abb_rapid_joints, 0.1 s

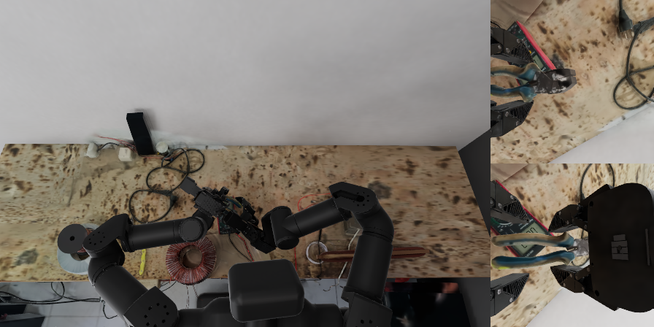R joints -97 -25 125 -126 -93 9 -60, 413 73 156, 67 44 -60, 71 -61 35, 75. L joints -67 51 -84 -135 142 -47 79, 438 120 175, 41 -9 -91, 73 -56 39, 57. Camera 52 50 1257, 45 -3 -89, -1 -100 2
T_ROB_R: MoveAbsJ [-97.1,-25.3,124.9,-126.4,-93.0,9.2,-59.6], vmax, fine, tool0;
T_ROB_R: g_MoveTo 75.0;
T_ROB_L: MoveAbsJ [-67.2,50.6,-84.4,-135.0,141.6,-47.5,79.1], vmax, fine, tool0;
T_ROB_L: g_MoveTo 56.7;

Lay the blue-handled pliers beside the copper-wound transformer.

T_ROB_R: MoveAbsJ [-100.2,-31.7,122.4,-134.1,-103.6,9.4,-63.5], vmax, fine, tool0;
T_ROB_R: g_MoveTo 75.2;
T_ROB_L: MoveAbsJ [-68.9,51.2,-86.2,-135.4,143.3,-48.0,77.5], vmax, fine, tool0;
T_ROB_L: g_MoveTo 15.9;
